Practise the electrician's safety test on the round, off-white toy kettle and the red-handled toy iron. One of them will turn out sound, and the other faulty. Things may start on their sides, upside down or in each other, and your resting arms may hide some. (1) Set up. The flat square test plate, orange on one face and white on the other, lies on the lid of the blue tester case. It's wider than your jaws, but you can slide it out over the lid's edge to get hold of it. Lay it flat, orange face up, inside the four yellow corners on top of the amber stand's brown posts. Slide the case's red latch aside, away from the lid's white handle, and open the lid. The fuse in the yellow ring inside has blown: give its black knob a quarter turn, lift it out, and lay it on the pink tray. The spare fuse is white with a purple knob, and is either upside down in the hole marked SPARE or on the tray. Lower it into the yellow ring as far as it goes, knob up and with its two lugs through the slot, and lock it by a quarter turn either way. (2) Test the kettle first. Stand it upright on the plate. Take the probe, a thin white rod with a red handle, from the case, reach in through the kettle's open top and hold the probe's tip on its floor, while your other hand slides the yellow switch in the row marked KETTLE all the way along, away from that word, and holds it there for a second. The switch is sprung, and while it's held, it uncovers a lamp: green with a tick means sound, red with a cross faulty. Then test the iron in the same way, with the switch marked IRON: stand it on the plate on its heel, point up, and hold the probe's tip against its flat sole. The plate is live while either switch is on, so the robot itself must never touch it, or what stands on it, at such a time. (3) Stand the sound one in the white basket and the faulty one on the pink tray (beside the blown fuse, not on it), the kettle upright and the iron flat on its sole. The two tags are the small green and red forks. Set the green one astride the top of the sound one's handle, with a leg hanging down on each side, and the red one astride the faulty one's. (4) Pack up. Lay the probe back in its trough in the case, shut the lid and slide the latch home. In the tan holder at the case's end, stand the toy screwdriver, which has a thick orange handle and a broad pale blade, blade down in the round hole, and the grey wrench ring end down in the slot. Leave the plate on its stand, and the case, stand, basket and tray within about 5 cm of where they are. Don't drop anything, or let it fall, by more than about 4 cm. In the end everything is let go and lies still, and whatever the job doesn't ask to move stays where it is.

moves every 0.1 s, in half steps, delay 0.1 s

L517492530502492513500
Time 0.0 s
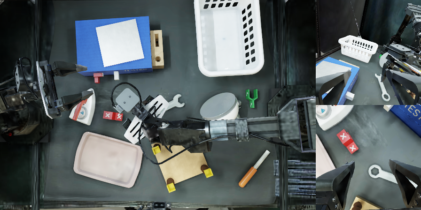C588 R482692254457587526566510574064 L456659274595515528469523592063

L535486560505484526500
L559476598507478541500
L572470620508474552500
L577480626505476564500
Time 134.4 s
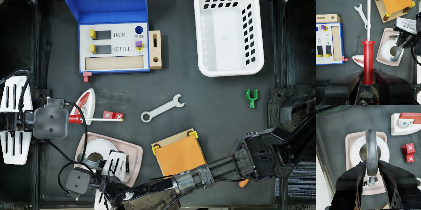C588 R456679213445582517529500596020 L445632248525597501500499600015

R495508495
R496502493
R497502495
R498502493
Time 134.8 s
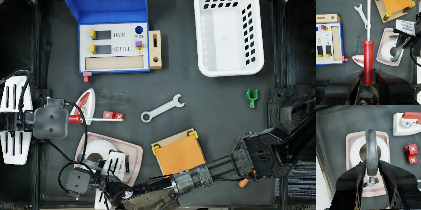C588 R456681213445582517528499596020 L445632248525597501500499600015

R497498495
hold
hold
hold
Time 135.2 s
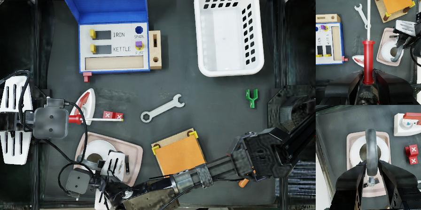C588 R456681213445582516527499596020 L445632248525597501500499600015

R496512499499498496490
R491526504496496491490
R493518504498498493490
R495508509
R495506509
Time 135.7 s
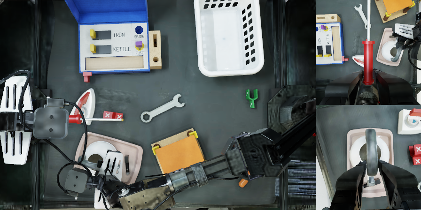C588 R455684212448584514525499597020 L445632248525597501500499600015

R497514503
R499518504
R500520506
R502516507
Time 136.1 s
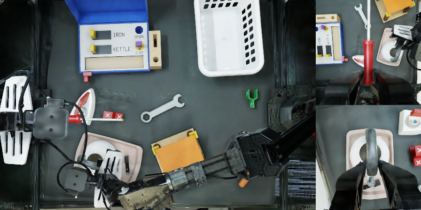C588 R455686212447584514524499597020 L445632248525597501500499600015

R502510507
R505510505
R505506505
R505508505
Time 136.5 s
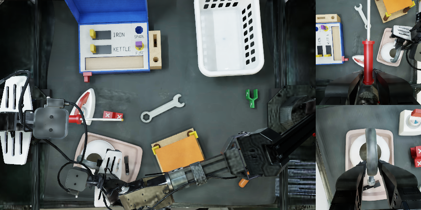C588 R454686212447583514524499597020 L445632248525597501500499600015

R505508505
R505506504
R503506505
R503506505
R503506505
R501504504
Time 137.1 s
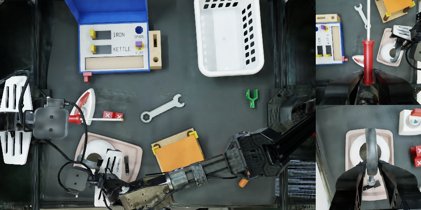C588 R455686212447583514525499597020 L445632248525597501500499600015

R501504502
R501508502
R501504504
R501506502
R499504504
R501504502
R501504504
R499504504
R499504502
R499504502
R499504502501500498525
R499504502500500500525
R497500503500500500520
R493486496
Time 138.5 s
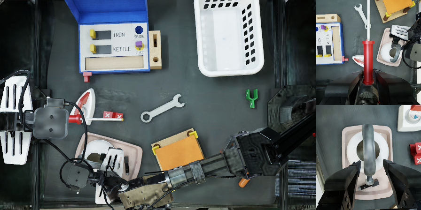C588 R456689214450585515527498596044 L445632248525597501500499600015

R496486491
R496486491
R496486491
R513462489 L502528523
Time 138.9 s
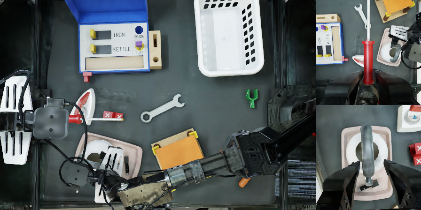C588 R455689214449585515527499596044 L445632248525597501500499600015

R531440486 L502556544499500502490
R548422486 L501590575499496504490
R559414490499498502500 L501610590496494505490
R589424509499494496500 L502620596496494505490
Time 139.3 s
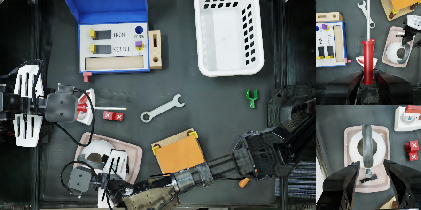C588 R461679212449585514525499597044 L446645259524597501501499600015

R615428528498492491500 L500626596496494507490
R631434545497490489500 L501628592498496508490
R639444554497490489500 L499628591498496508490
R642456563498492487500 L500628587496496505490
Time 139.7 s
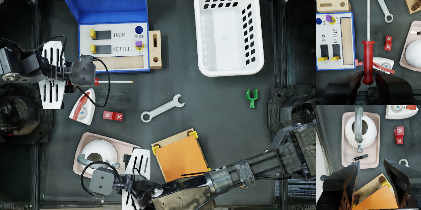C588 R482667217453587510519499598044 L446666276521598501500499600015

R643464566498490485500 L498630587496496505490
R645468566499490483500 L498628579496496505490
R646474564499490481500 L497626568496496505490
R646478564497490480500 L496604543
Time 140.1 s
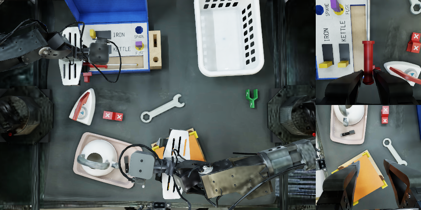C588 R506657229458591506511498599044 L447688291518598500499500600015

R644480564497490480500 L495584524
R644484564497490480500 L495548509
R647486562498490479500 L494522500
R637488560498492479500 L494508498
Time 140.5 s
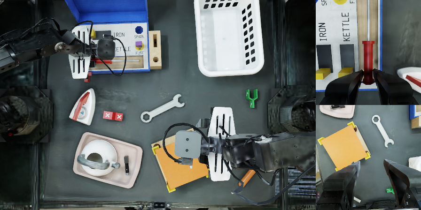C588 R528651239465593502504499600044 L447698295517598500498500600015

R629490558498492479500 L493506496
R600498543499494483500 L493506496
R578506533498498485500 L493504496
R542516514498500487500 L494502498
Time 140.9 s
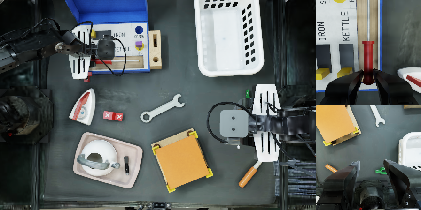C588 R549645248470595501499499600044 L447699295517599500498501600015

R519520505499500489500
R504522499499500489500
R502524499499500489500
R501522498498500491500
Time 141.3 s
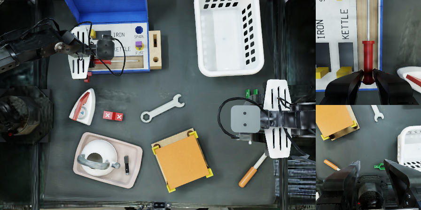C588 R552644250471596501499499600044 L446699294517599499498501600015

R498522499498500491500
R500518500500500492500
R500512500
R500506500
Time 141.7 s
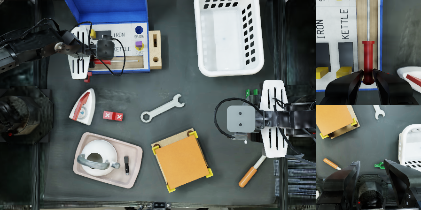C588 R552647250475597500499500600044 L446699294517599499498501600015

hold
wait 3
L498510499499502498490
L494524500497500495490
L496530501
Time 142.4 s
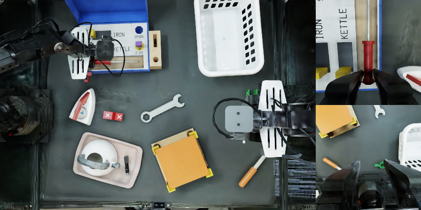C588 R552647250476597500499500600044 L446700294519598499499502600015

L498530501
L500528500
L500524500
L498518499
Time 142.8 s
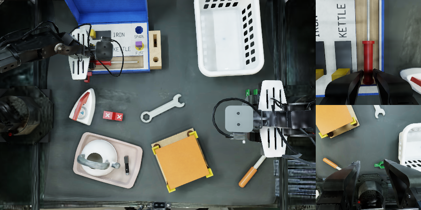C588 R552647250475597500499500600044 L446704294520598499498502600015

L498510499
L501506498
L500506500
hold
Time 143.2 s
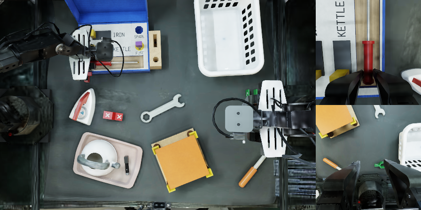C588 R552647250476597500499500600044 L446705294519598498498502600015

hold
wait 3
L500502500500500500514
L500502500500502500506
hold
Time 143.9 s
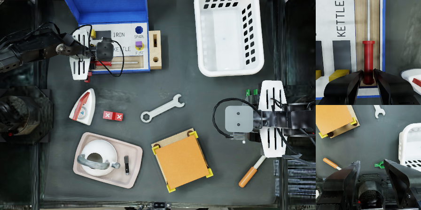C588 R552647250476597500499500600044 L446706294519598498498502600020

hold
hold
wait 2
L494472500
L487446501
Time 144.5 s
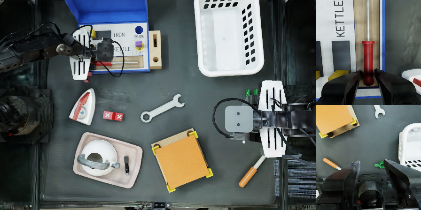C588 R552647250476597500499500600044 L445705294519598498499503600021

L487424502500496500500
L491418504498494499500
L491430487488476505500
L491442474480460511500
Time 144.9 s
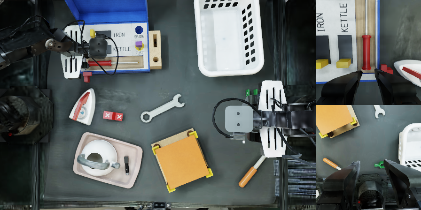C588 R552647250476597500499499600044 L442694293517598495493506600021

L490458456471444521500
L493468444465434528500
L497476437463430535500
L498484435463430542500
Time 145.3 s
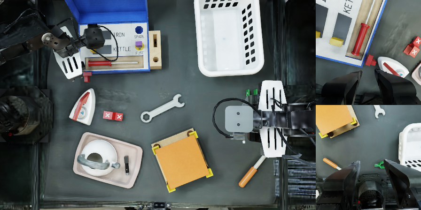C588 R552647250476597500499499600044 L439688284505598479451521584021

L500488434468432547500
L500490434471434550500
L498498435476442547500
L499506437481450546500
